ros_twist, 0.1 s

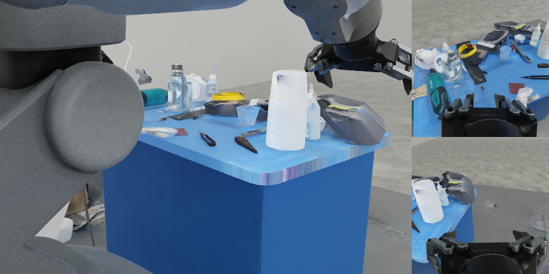R 299 -345 165, 79 18 -58, 23 -97 0, 103. L 314 278 148, 70 -33 -64, -48 -87 -8, 39. Camera -372 -649 295, 71 65 -27, 68 -74 0

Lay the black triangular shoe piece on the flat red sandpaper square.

right_twist: {linear: {x: 0.000, y: 0.000, z: 0.000}, angular: {x: 0.00, y: 0.00, z: 0.00}}
right_gripper: {position: 0.103}
left_twist: {linear: {x: 0.039, y: -0.117, z: -0.037}, angular: {x: 0.20, y: 0.17, z: -0.65}}
left_gripper: {position: 0.035}
